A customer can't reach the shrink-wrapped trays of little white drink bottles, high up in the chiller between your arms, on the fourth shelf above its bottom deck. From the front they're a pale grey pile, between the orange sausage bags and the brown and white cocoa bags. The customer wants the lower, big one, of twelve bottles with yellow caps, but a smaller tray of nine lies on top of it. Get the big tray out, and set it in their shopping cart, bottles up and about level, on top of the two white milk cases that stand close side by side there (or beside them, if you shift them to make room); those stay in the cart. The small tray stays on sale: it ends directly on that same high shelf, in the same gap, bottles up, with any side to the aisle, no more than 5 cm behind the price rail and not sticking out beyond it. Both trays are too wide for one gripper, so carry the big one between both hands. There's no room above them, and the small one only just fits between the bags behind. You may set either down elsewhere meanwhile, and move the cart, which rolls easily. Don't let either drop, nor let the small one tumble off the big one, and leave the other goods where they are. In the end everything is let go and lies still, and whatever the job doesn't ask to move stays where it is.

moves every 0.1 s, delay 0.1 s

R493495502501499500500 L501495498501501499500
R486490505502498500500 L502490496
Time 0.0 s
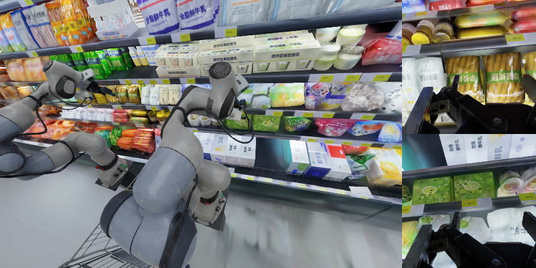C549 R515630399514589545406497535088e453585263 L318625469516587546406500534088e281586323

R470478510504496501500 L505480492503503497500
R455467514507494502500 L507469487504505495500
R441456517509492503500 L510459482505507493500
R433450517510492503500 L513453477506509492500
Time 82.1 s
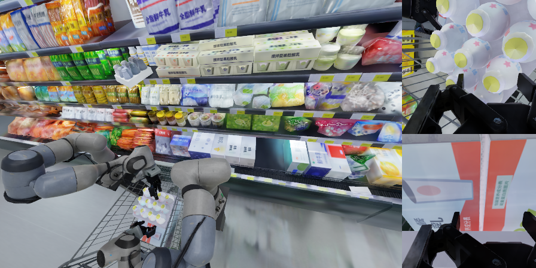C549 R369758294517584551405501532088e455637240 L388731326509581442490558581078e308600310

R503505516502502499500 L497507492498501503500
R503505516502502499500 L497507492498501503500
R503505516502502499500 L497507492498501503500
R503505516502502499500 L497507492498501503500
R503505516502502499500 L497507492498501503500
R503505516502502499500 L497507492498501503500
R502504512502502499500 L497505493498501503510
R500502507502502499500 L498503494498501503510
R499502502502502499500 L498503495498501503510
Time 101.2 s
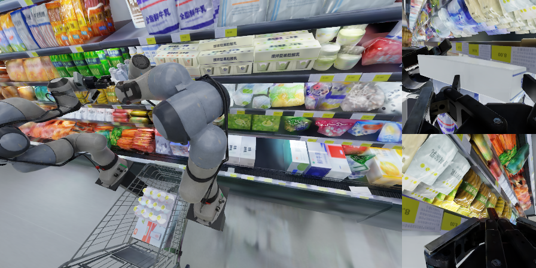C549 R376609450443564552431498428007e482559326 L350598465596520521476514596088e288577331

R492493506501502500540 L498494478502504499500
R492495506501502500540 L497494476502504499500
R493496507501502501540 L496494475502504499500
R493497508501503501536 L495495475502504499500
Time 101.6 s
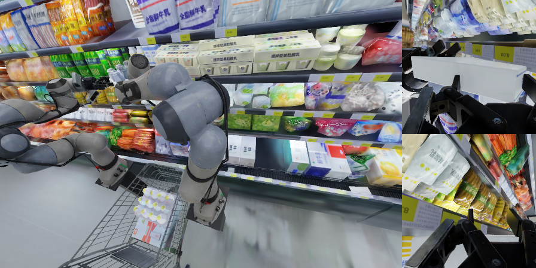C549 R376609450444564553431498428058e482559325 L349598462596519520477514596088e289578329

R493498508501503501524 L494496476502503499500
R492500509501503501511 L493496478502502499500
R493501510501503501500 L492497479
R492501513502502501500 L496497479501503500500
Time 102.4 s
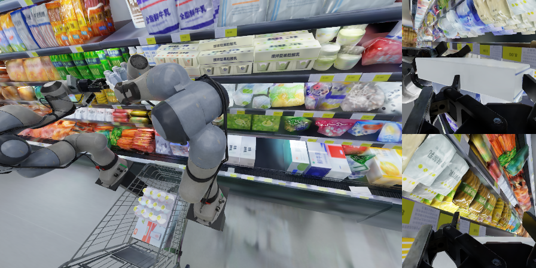C549 R375610449444564552431499427088e481559326 L345597456596519518479514597088e289582325

R486491517503498502500 L511498479501506499500
R484490518504497502500 L513498478501507499500
R483489518504497502500 L516498476501508499500
R483490517503498501500 L515498477501508499500
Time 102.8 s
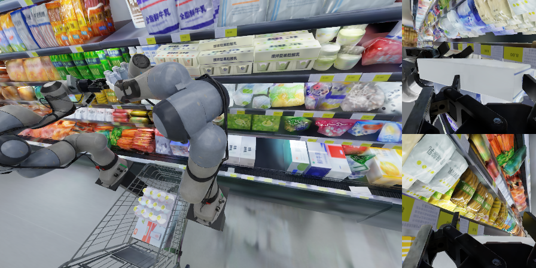C549 R375609450442564551434500425088e482559327 L345598456596519518479514597088e289582324

R483490515503499501500 L515498477501508499500
R482490514 L515497477501508499500
R482491514503501502500 L516497477501508499500
R482492513 L516497477501508499500
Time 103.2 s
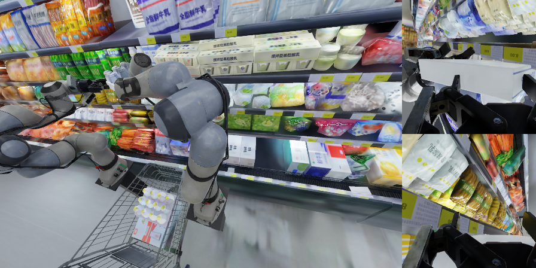C549 R375609451441563550436500423088e482559328 L345598456597519518479514597088e289582324

R482492513 L516497477501508499500
R482492513 L516497477501508499500
R482492513 L516497477501508499500
R480489511504501502500 L515495476503508499500
R479487509506500502500 L515493475504508499500
R477484508508500502500 L515490474506508499500
R477481507510500502500 L514487473508507499500
R475480501510500502500 L513485467510508499500
R475481496511500501500 L512482461511508499500
R474485487508500501500 L511482453510508498500
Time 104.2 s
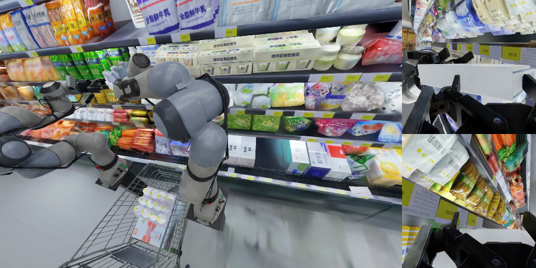C549 R373605451440560553436504423088e482559327 L344597456596520520478512597088e290584323

R474489479506500502500 L510482446509509498500
R475492474504500502500 L510484440507510498500
R475492471503500502500 L510484437506510498500
R476492470503500502500 L511484436505510497500
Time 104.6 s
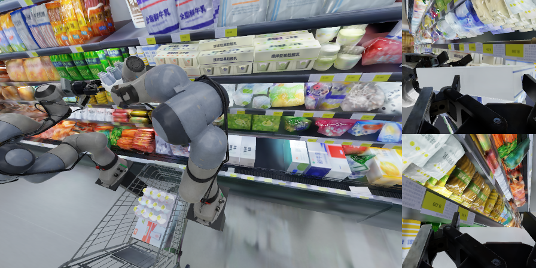C549 R369604445441558555436507424088e482559324 L340596450596520522477508597088e292590317

R477492470503499503500 L511484436505510497500
R477491471503499503500 L510483437504510497500
R477490471502499503500 L510482437504510498500
R477485472502499502500 L510476439504510498500e512546478
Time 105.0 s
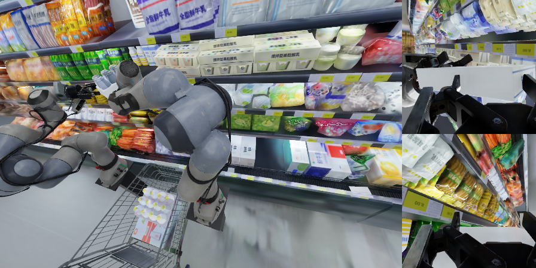C549 R366602436440558555436506424088e483559319 L337595440596520522476507597088e297600310

R478480473502499502500 L510471440505510498500e514542482
R480473478 L512464445505510498500
R482468482 L513458449505510498500
R484462490 L515450456504510499500
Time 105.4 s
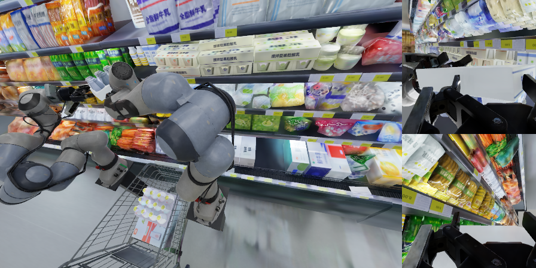C549 R364598427439557555436506423088e485560313 L335591431596519522476507597088e302608306

R485457497 L516444463504510499500e492502499
R486454503 L518440469504510499500e489493503
R487453507 L519437474504510498500
R488453509 L520436476504511498500
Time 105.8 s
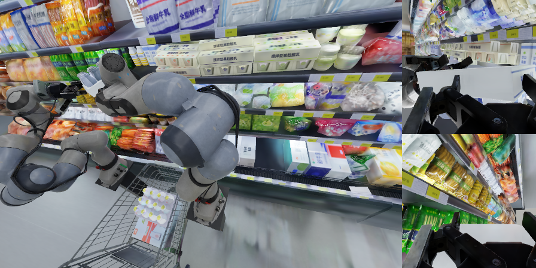C549 R363587423439557555437507423088e488560310 L334582427595520523475506597088e304610305

R488454511 L520435478503511498500
R488455512 L520433479503512497500
R487457513 L520432480503512497500
R487458514 L520432480503512498500
